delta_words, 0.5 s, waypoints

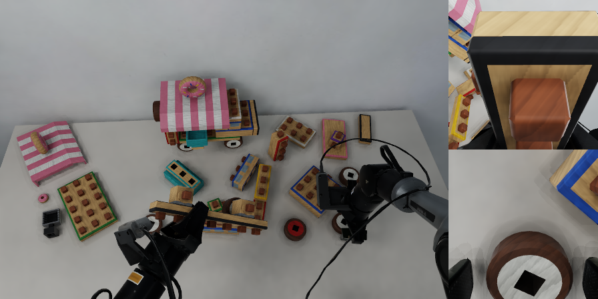R 287 777 291, -1 100 0, 10 0 100, 70. L -49 554 227, 50 7 87, 51 -83 -23, 31. Camera 800, 0 84 54, 100 0 0

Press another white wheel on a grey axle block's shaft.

R right 1 down 2 tipaway 0 close 55 L right 3 up 3 near 1 tipaway 1 cw 1 close 31
